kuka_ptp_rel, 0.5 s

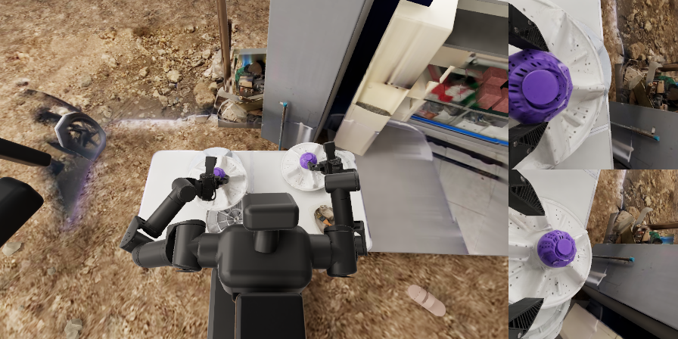R joints -14 -22 0 -127 -1 89 23, 532 -294 213, 68 11 -72, 25 -96 9, 108. L joints -7 49 -18 -126 92 51 59, 444 226 166, 64 -5 -77, -7 -100 1, 92. Camera -171 41 1383, 48 0 -88, 3 -100 2

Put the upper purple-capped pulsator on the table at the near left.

R: PTP_REL {A1 -5.81, A2 -3.85, A3 2.52, A4 7.11, A5 -25.31, A6 0.23, A7 -22.91}
L: PTP_REL {A1 17.03, A2 6.73, A3 13.59, A4 -5.02, A5 -0.89, A6 -5.70, A7 -4.70}
L: GRIP(51.2)
